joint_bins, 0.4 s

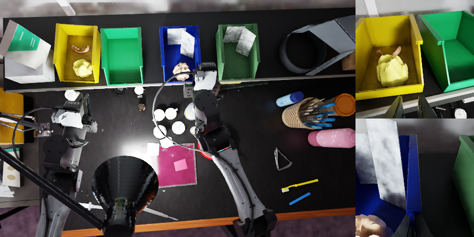R joints 20 139 129 -9 18 6, 670 -127 230, 95 0 -31, 1 -100 1, 3. L joints -8 111 86 9 2 0, 586 215 249, 95 -18 -27, -18 -98 0, 15. Camera 450 -3 1018, 8 -6 -99, -6 -100 6

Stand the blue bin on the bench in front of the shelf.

129 116 127 116 131 128 0 128 128 128 128 128 128 43
